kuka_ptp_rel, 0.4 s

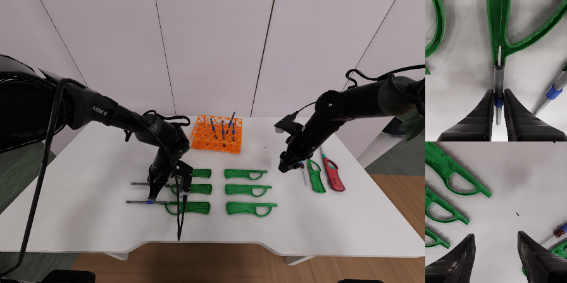R joints 10 100 -58 5 44 -33, 321 -227 91, 9 9 -99, 68 -74 -1, 46. L joints -36 122 -66 27 57 35, 284 195 19, -1 45 -89, -100 -1 1, 9. Camera 22 2 479, 71 1 -70, 2 -100 1

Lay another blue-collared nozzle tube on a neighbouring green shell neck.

R: GRIP(46.3)
L: PTP_REL {A1 0.15, A2 0.27, A3 -0.14, A4 0.14, A5 -0.11, A6 0.03}
L: GRIP(0.2)
